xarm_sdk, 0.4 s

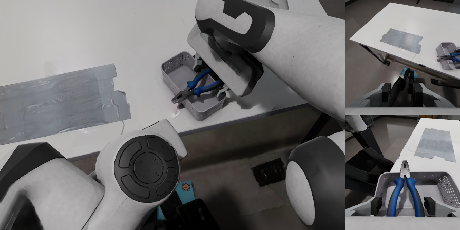R 673 -180 73, -21 44 -87, 92 38 -3, 71. L 444 52 210, 39 17 -91, 40 -92 0, 37. Camera 194 9 837, 46 -10 -88, -21 -98 0
right.set_servo_cartesian([673.0, -179.7, 72.7, -178.2, -29.4, 111.7])
right.set_gripper_position(778)
left.set_servo_cartesian([444.0, 51.6, 209.7, 179.8, -24.8, 23.6])
left.set_gripper_position(400)

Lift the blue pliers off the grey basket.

right.set_servo_cartesian([675.7, -179.0, 65.8, -179.8, -29.0, 111.8])
right.set_gripper_position(813)
left.set_servo_cartesian([443.9, 51.6, 209.7, 179.7, -24.8, 23.6])
left.set_gripper_position(405)
